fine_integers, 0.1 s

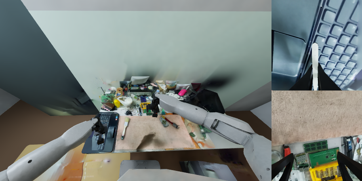R 539 -102 76, -10 10 -99, 5 99 9, 78. L 356 343 47, -1 0 -100, -31 95 1, 8. Base. Camera 157 59 801, 69 0 -72, 0 -100 0
53895,-10172,7635,-711,-30307,-1417,7802,35598,34282,4657,4977,-30933,-80,790,0,0,0

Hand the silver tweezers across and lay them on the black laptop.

54520,-10444,6884,356,-31008,-418,8318,34973,33685,3741,4886,-30760,158,2374,0,0,1
